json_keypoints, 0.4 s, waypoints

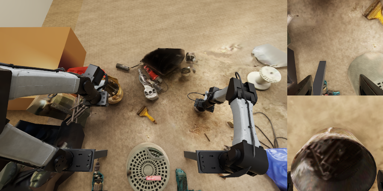R 351 -453 54, 6 -3 -100, -37 -93 1, 97. L 255 225 434, 3 0 -100, 0 -100 0, 55. Camera 55 -1 1045, 37 2 -93, 1 -100 -1
{"right": {"points": [343.8, -449.3, 173.9, 372.2, -398.8, 53.6, 329.1, -507.5, 54.7]}, "left": {"points": [251.0, 225.4, 554.0, 254.6, 188.1, 434.1, 254.9, 262.9, 434.1]}}

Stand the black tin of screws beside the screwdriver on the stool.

{"right": {"points": [347.7, -450.5, 147.8, 376.6, -401.5, 27.8, 334.6, -507.5, 28.5]}, "left": {"points": [250.9, 225.5, 553.9, 254.5, 187.9, 434.0, 254.8, 263.4, 434.0]}}
